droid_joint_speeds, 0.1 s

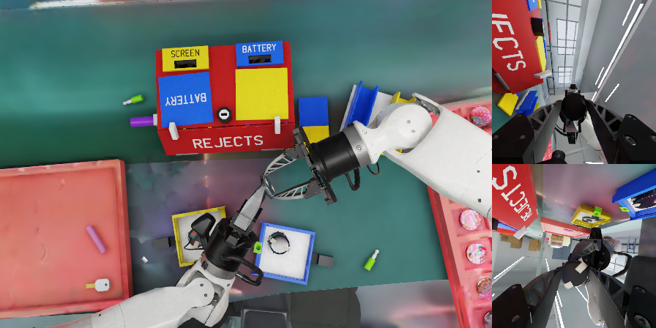R joints -12 -49 -26 -76 -112 41 -65, 327 -9 178, -39 90 -21, -89 -43 -15, 40. L joints 84 -44 -15 -108 -127 -38 -46, 318 2 173, 84 -49 26, -22 13 97, 40. Camera 301 -1 868, 9 5 -99, 0 -100 -5

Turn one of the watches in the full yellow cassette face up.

[0.00, 0.00, 0.00, 0.00, 0.00, 0.00, 0.00, 0.69, 0.00, 0.00, 0.00, 0.00, 0.00, 0.00, 0.00, 0.33]
